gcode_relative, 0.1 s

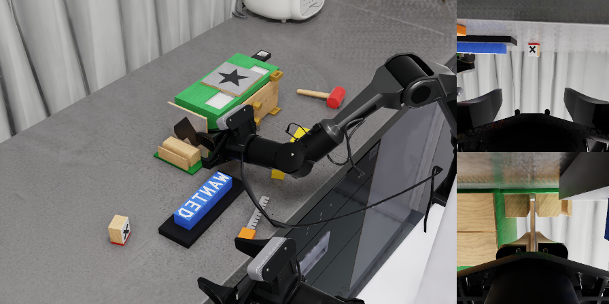R 459 40 68, 98 5 -18, -5 100 1, 6. L 184 303 105, 99 2 -14, -2 100 -3, 89. Camera -188 752 806, 49 -60 -63, -78 -63 0

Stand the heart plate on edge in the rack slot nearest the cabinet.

T1 G91 G1 X0.1 Y0.2 Z-2.9 A0.0 B0.0 C0.0 S0.0
